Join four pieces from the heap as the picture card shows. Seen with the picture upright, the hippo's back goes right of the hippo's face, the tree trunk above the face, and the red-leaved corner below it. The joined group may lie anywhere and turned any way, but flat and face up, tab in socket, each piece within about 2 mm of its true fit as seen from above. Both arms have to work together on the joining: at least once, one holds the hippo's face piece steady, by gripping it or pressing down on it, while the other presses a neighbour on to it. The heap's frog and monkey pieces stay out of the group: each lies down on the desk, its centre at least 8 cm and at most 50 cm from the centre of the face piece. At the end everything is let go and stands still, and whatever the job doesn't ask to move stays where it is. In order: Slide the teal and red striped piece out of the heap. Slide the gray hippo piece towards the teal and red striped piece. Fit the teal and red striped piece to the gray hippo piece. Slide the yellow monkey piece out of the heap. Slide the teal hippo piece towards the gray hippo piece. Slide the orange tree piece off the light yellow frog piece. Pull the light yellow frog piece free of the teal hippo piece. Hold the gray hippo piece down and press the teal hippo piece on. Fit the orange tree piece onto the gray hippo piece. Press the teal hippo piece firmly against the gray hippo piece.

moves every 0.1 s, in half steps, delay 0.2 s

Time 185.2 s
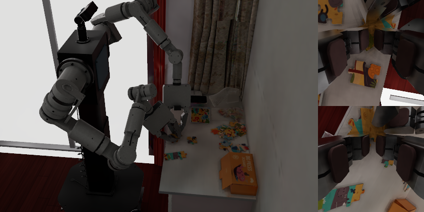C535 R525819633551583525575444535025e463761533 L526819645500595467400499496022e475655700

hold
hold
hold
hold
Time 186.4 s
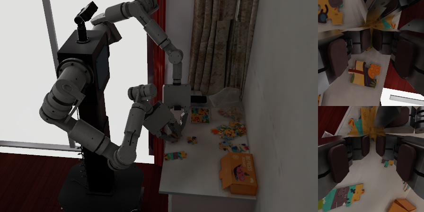C535 R525819633551583525575444535025e463761533 L526819645500595467400499496019e475655700

hold
hold
hold
hold
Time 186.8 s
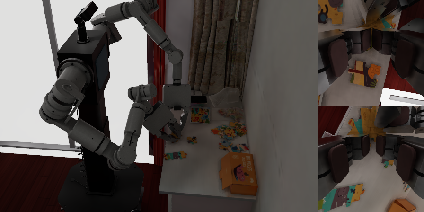C535 R525819633551583525575444535025e463761533 L526819645500595467400499496020e475655700

hold
hold
hold
hold
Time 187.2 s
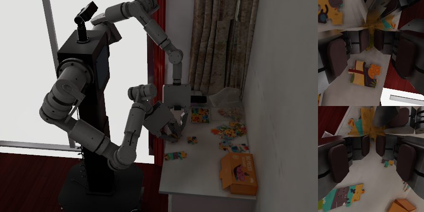C535 R525819633551583525575444535025e463761533 L526819645500595467400499496022e475655700

hold
hold
hold
hold
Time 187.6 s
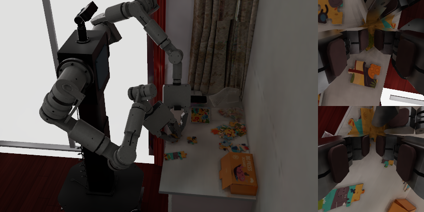C535 R525819633551583525575444535025e463761533 L526819645500595467400499496022e475655700

hold
hold
hold
hold
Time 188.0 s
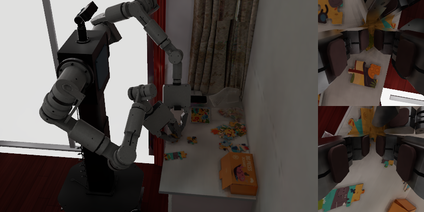C535 R525819633551583525575444535025e463761533 L526819645500595467400499496020e475655700

hold
hold
hold
hold
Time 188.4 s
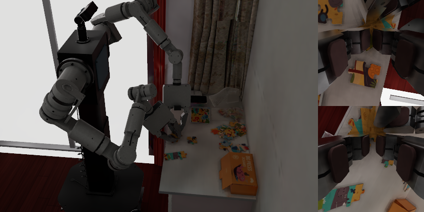C535 R525819633551583525575444535025e463761533 L526819645500595467400499496019e475655700

hold
hold
hold
hold
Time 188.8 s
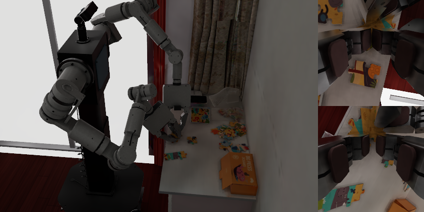C535 R525819633551583525575444535025e463761533 L526819645500595467400499496020e475655700

hold
hold
hold
hold
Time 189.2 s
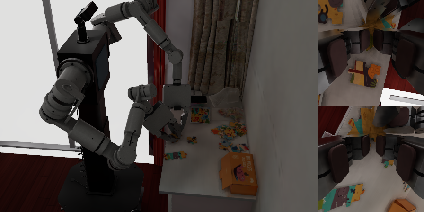C535 R525819633551583525575444535025e463761533 L526819645500595467400499496022e475655700

hold
hold
hold
hold
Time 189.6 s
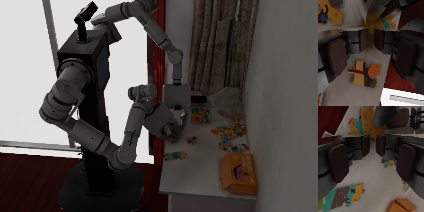C535 R525819633551583525575444535025e463761533 L526819645500595467400499496023e475655700

hold
hold
hold
hold
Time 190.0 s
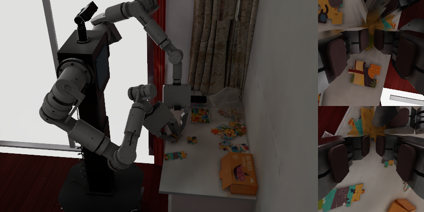C535 R525819633551583525575444535025e463761533 L526819645500595467400499496020e475655700

hold
hold
hold
hold
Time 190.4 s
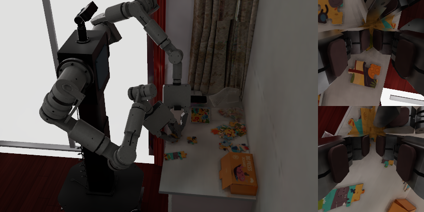C535 R525819633551583525575444535025e463761533 L526819645500595467400499496019e475655700

hold
hold
hold
hold
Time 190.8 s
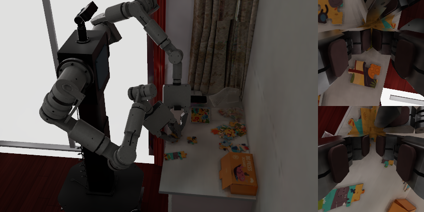C535 R525819633551583525575444535025e463761533 L526819645500595467400499496020e475655700

hold
hold
hold
hold
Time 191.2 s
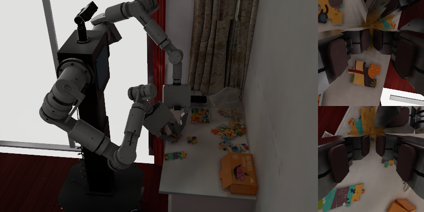C535 R525819633551583525575444535025e463761533 L526819645500595467400499496021e475655700

hold
hold
hold
hold
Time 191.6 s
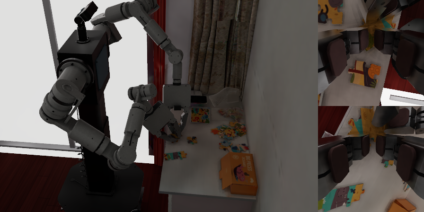C535 R525819633551583525575444535025e463761533 L526819645500595467400499496022e475655700

hold
hold
hold
hold
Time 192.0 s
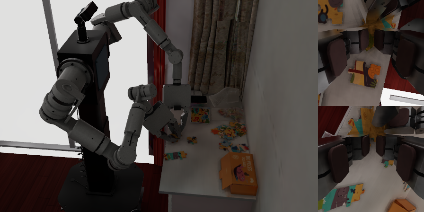C535 R525819633551583525575444535025e463761533 L526819645500595467400499496021e475655700

hold
hold
hold
hold
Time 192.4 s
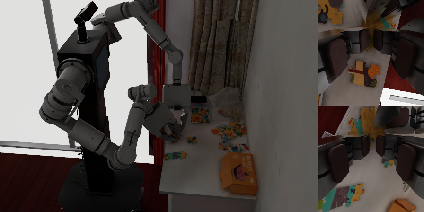C535 R525819633551583525575444535025e463761533 L526819645500595467400499496019e475655700

hold
hold
hold
hold
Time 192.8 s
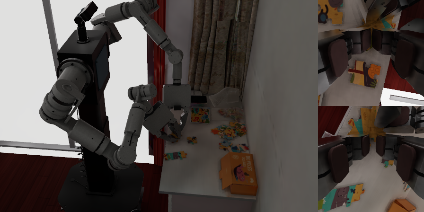C535 R525819633551583525575444535025e463761533 L526819645500595467400499496020e475655700

hold
hold
hold
hold
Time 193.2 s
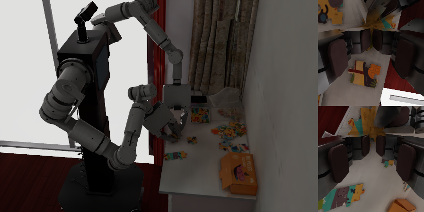C535 R525819633551583525575444535025e463761533 L526819645500595467400499496021e475655700

hold
hold
hold
hold
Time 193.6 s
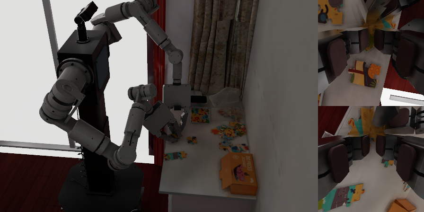C535 R525819633551583525575444535025e463761533 L526819645500595467400499496022e475655700

hold
hold
hold
hold
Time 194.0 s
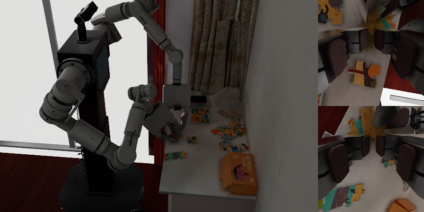C535 R525819633551583525575444535025e463761533 L526819645500595467400499496021e475655700

hold
hold
hold
hold
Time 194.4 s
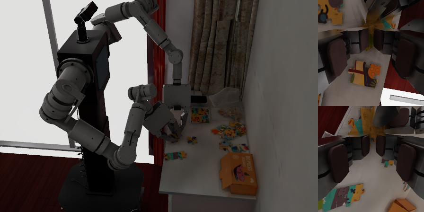C535 R525819633551583525575444535025e463761533 L526819645500595467400499496020e475655700

hold
hold
hold
hold
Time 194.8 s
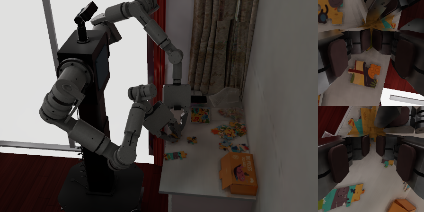C535 R525819633551583525575444535025e463761533 L526819645500595467400499496019e475655700

hold
hold
hold
hold
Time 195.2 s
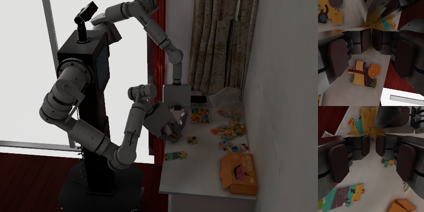C535 R525819633551583525575444535025e463761533 L526819645500595467400499496020e475655700

hold
hold
hold
hold
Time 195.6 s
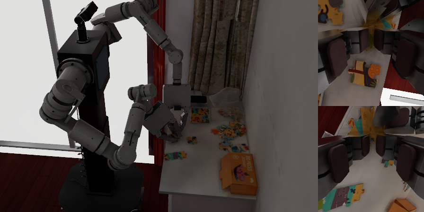C535 R525819633551583525575444535025e463761533 L526819645500595467400499496022e475655700

hold
hold
hold
hold
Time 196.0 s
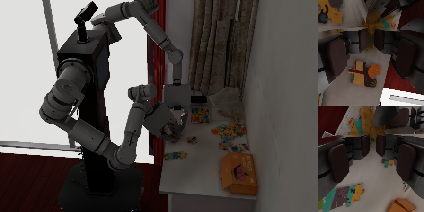C535 R525819633551583525575444535025e463761533 L526819645500595467400499496023e475655700

hold
hold
hold
hold
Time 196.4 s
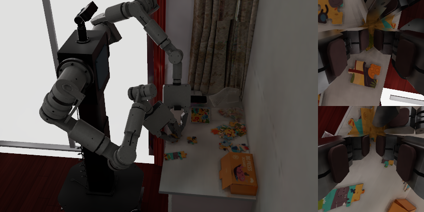C535 R525819633551583525575444535025e463761533 L526819645500595467400499496020e475655700

hold
hold
hold
hold
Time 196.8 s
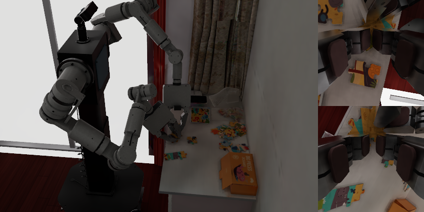C535 R525819633551583525575444535025e463761533 L526819645500595467400499496019e475655700

hold
hold
hold
hold
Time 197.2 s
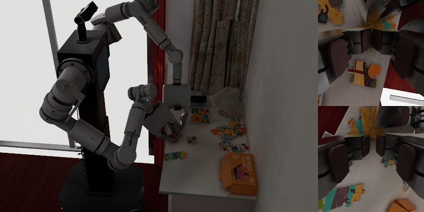C535 R525819633551583525575444535025e463761533 L526819645500595467400499496020e475655700

hold
hold
hold
hold
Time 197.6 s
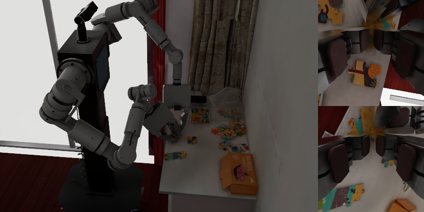C535 R525819633551583525575444535025e463761533 L526819645500595467400499496022e475655700

hold
hold
hold
hold
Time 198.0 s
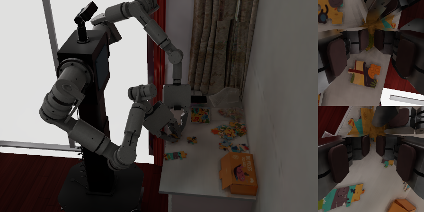C535 R525819633551583525575444535025e463761533 L526819645500595467400499496022e475655700

hold
hold
hold
hold
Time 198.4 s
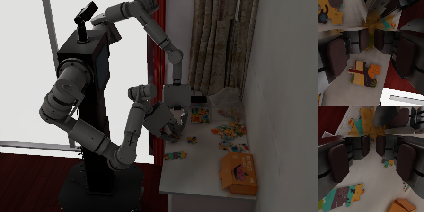C535 R525819633551583525575444535025e463761533 L526819645500595467400499496020e475655700

hold
hold
hold
hold
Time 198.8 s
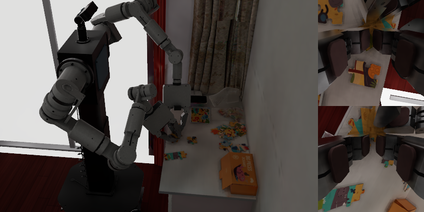C535 R525819633551583525575444535025e463761533 L526819645500595467400499496019e475655700

hold
hold
hold
hold
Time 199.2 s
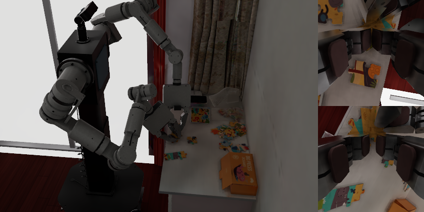C535 R525819633551583525575444535025e463761533 L526819645500595467400499496020e475655700

hold
hold
hold
hold
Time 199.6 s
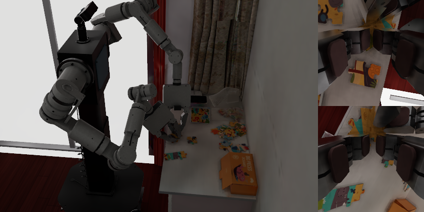C535 R525819633551583525575444535025e463761533 L526819645500595467400499496021e475655700

hold
hold
hold
hold
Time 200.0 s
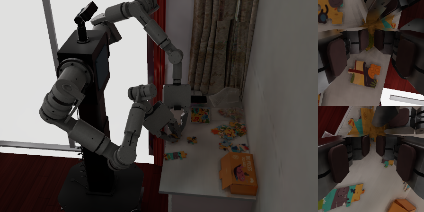C535 R525819633551583525575444535025e463761533 L526819645500595467400499496022e475655700

hold
hold
hold
hold
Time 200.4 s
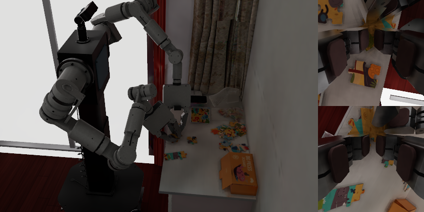C535 R525819633551583525575444535025e463761533 L526819645500595467400499496021e475655700

hold
hold
hold
hold
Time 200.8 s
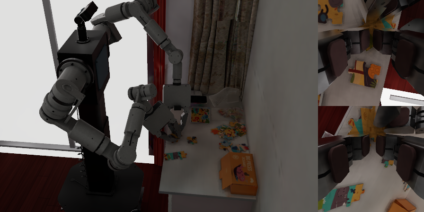C535 R525819633551583525575444535025e463761533 L526819645500595467400499496019e475655700

hold
hold
hold
hold
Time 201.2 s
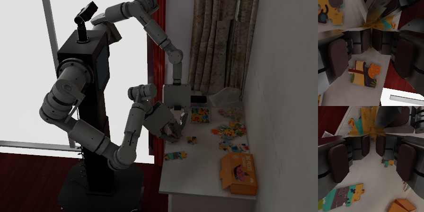C535 R525819633551583525575444535025e463761533 L526819645500595467400499496020e475655700

hold
hold
hold
hold
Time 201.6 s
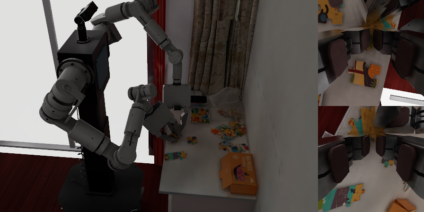C535 R525819633551583525575444535025e463761533 L526819645500595467400499496021e475655700

hold
hold
hold
hold
